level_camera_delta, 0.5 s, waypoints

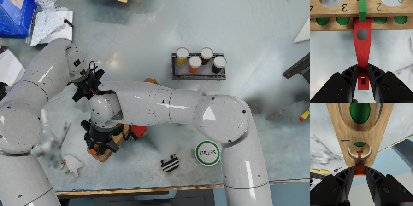R -207 865 140, -31 86 -40, 79 1 -61, 23. L -221 922 358, 20 97 -16, -61 -1 -79, 24. Camera 1026, 0 94 34, 100 0 0

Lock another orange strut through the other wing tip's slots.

R500505500500501500477 L500500500500500500476
